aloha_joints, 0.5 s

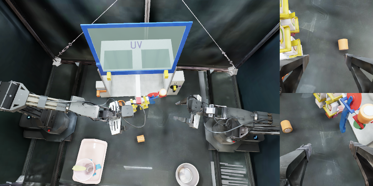R joints -12 -44 62 -7 16 1, 63 -177 200, 19 80 -57, 98 -16 10, 61. L joints -2 -8 31 8 34 -19, 4 64 168, 6 -55 -83, -98 -19 5, 62. Camera -192 -4 1000, 39 2 -92, 6 -100 1
[-0.030, -0.142, 0.534, 0.137, 0.597, -0.339, 0.99, -0.205, -0.765, 1.074, -0.121, 0.281, 0.022, 0.98]

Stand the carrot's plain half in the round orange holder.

[-0.060, 0.207, 0.148, -0.021, 0.932, -0.294, 1.00, -0.084, -0.670, 0.810, 0.013, 0.760, -0.031, 1.00]
